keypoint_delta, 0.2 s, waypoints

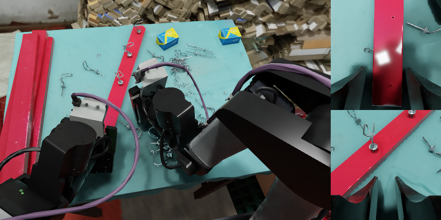R -34 524 304, -53 28 80, 84 3 54, 24. L -117 527 173, 13 63 77, 98 1 -17, 57. Camera 549, 7 89 45, 100 -7 0

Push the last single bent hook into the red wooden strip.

R507475478484460497489459506 L501491499509498498501501502
